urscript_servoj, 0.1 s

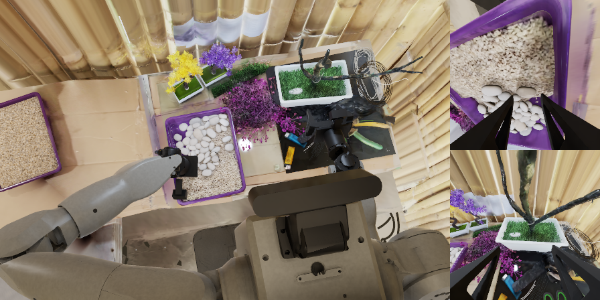R joints 32 -3 -3 127 -5 -25 0, 443 -246 210, 94 0 -34, -1 -100 -1, 89. L joints 45 62 -91 -111 -65 -33 41, 365 196 47, 3 -19 -98, 20 96 -18, 47. Camera 103 138 1365, 23 -6 -97, -17 -98 2
servoj([0.5539, -0.0594, -0.0523, 2.2111, -0.0934, -0.4431, -0.0070]) # right
rq_move(1) # right
servoj([0.7801, 1.0760, -1.5896, -1.9428, -1.1378, -0.5705, 0.7203]) # left
rq_move(123) # left

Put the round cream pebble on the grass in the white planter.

rq_move(2) # right
servoj([0.7653, 1.0685, -1.5825, -1.9340, -1.1465, -0.5715, 0.7129]) # left
rq_move(121) # left
